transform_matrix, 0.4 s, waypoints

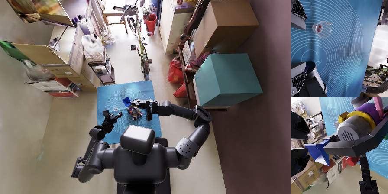R 416 74 322, 39 70 -60, -46 71 53, 16. L 363 260 124, 66 -13 -74, 10 -96 26, 65. Camera 74 -34 1341, 35 0 -94, -2 -100 -1
right matrix: -0.795 -0.463 0.391 0.416 -0.067 0.709 0.702 0.074 -0.602 0.532 -0.595 0.322; gripper: 0.016
left matrix: 0.744 0.102 0.660 0.363 0.247 -0.960 -0.131 0.260 0.620 0.261 -0.740 0.124; gripper: 0.065

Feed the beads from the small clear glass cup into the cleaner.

right matrix: -0.796 -0.462 0.391 0.416 -0.066 0.709 0.702 0.074 -0.602 0.533 -0.595 0.322; gripper: 0.017
left matrix: 0.714 0.060 0.697 0.401 0.038 -0.998 0.048 0.297 0.699 -0.007 -0.715 0.049; gripper: 0.066
